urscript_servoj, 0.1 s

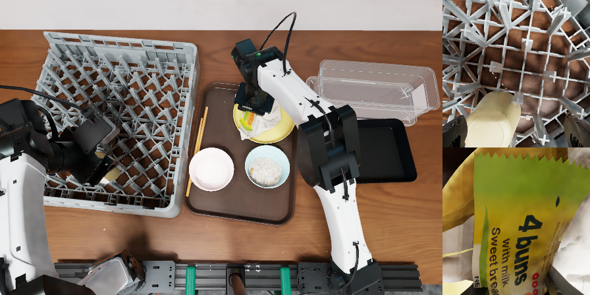R joints 25 144 123 -67 1 43, 451 -51 23, 3 0 -100, -32 -95 -1, 29. L joints 25 78 62 -63 23 66, 264 308 168, 34 -24 -91, -65 -76 -4, 69. Camera 60 35 792, 34 1 -94, 1 -100 0
servoj([0.4353, 2.5120, 2.1417, -1.1755, 0.0201, 0.7458]) # right
rq_move(173) # right
servoj([0.4426, 1.3564, 1.0774, -1.0912, 0.3953, 1.1479]) # left
rq_move(61) # left

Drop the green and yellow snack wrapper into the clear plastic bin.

servoj([0.4325, 2.3863, 2.1208, -1.2040, 0.0087, 0.7806]) # right
rq_move(203) # right
servoj([0.1236, 1.1651, 0.9224, -1.0199, 0.2997, 0.9000]) # left
rq_move(87) # left
